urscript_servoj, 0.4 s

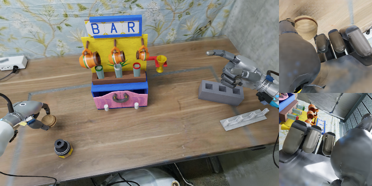R joints -79 -40 32 -110 56 -6 52, 423 -280 400, -11 98 19, -95 -16 27, 92, tips -68 -109 234, -70 -222 234, -22 -139 139, -2 -145 133, 13 -153 127. L joints 60 24 -17 -111 62 -23 -49, 521 341 104, 0 0 -100, 99 14 0, 53, tips -57 140 219, -60 209 220, -21 150 135, -3 156 125, 14 163 110. Camera 108 26 793, 57 -12 -82, -20 -98 0
servoj([-1.3869, -0.6950, 0.5514, -1.9239, 0.9845, -0.1027, 0.9104]) # right
rq_move(6) # right
set_thumb([-0.068, -0.109, 0.234]) # right
set_index([-0.070, -0.222, 0.234]) # right
set_middle([-0.022, -0.139, 0.139]) # right
set_ring([-0.002, -0.145, 0.133]) # right
set_little([0.013, -0.153, 0.127]) # right
servoj([1.0438, 0.4130, -0.3026, -1.9342, 1.0868, -0.3949, -0.8594]) # left
rq_move(111) # left
set_thumb([-0.057, 0.140, 0.219]) # left
set_index([-0.060, 0.209, 0.220]) # left
set_middle([-0.021, 0.150, 0.135]) # left
set_ring([-0.003, 0.156, 0.125]) # left
set_little([0.014, 0.163, 0.110]) # left

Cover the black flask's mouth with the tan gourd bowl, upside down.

rq_move(1) # right
set_index([-0.069, -0.222, 0.234]) # right
set_ring([-0.002, -0.145, 0.134]) # right
servoj([1.1829, 0.3651, -0.3523, -2.1517, 1.0615, -0.3587, -0.9329]) # left
rq_move(227) # left
set_ring([-0.003, 0.156, 0.126]) # left
